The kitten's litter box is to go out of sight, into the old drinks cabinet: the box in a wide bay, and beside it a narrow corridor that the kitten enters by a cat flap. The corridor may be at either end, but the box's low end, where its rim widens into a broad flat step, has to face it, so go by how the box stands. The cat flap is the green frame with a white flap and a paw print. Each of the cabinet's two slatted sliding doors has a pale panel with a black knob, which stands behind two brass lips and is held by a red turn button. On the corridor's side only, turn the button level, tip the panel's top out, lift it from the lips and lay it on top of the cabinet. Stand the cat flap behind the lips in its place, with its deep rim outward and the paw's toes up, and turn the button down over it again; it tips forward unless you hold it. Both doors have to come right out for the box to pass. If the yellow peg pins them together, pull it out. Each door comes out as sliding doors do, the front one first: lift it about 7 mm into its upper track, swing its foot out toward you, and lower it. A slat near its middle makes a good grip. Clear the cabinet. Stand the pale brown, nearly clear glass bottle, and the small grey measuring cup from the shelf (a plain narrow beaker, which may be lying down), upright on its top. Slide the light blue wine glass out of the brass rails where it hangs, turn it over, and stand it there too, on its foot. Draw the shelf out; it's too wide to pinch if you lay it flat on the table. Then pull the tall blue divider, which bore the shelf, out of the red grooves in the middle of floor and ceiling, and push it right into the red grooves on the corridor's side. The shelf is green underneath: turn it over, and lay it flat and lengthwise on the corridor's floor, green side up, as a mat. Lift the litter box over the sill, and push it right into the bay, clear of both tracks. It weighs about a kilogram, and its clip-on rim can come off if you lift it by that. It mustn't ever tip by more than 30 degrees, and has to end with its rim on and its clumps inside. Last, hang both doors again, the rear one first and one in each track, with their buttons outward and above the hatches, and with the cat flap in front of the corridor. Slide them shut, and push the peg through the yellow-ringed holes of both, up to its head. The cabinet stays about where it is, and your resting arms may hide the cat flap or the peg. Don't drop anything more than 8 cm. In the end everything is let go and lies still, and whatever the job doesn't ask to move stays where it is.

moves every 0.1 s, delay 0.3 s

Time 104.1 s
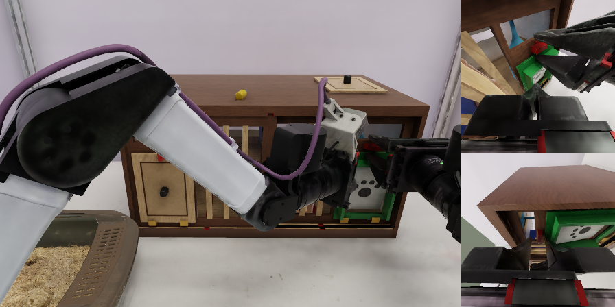C524 R570559384500499600502600501031 L561573379575506566566503425000

L499497502
L499496501
L499496501
L499496501
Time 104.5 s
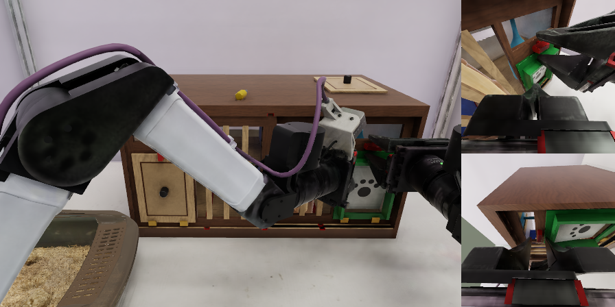C524 R570559384500499600502600501031 L560573379575507565565502424000

L499497501
L499497501
L499497501
L499497501
L499497501
L499497501
R501501500500501500495 L499497501
R503502500500501500495 L500497500
R503502500500501500478 L500497500
R502501500500501500482 L500497500
R502499501501501500487 L500497500
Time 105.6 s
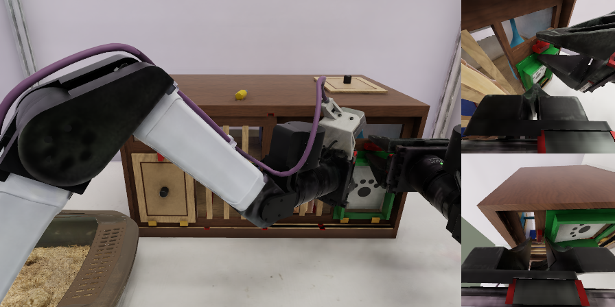C524 R570559384500499600502600501029 L560574379576508565565502424000

L500497500
L500497500
hold
R501499501500501484500
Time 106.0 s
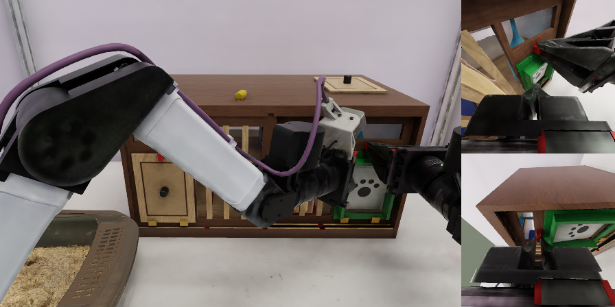C524 R571560384500500600502600500009 L560573379576508565565502424000

R502499501500501469500
R501499501500501455500
R501499501500502447500
R502499501500502444500
